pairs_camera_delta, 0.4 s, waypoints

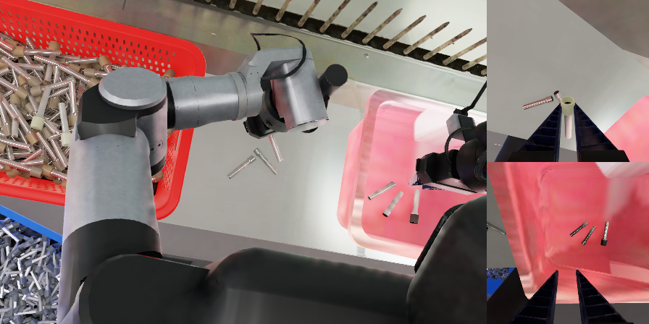R 349 43 828, -21 15 97, 96 22 17, 29. L 56 -74 919, -12 10 99, 92 -35 14, 20. Camera 966, 21 -14 -97

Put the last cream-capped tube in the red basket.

R: position x=+1 y=-1 z=-1 rotation rx=+0.1 ry=+0.1 rz=+0.0 grip=+1 | L: position x=+0 y=-3 z=-14 rotation rx=+0.1 ry=+0.4 rz=+2.0 grip=-20
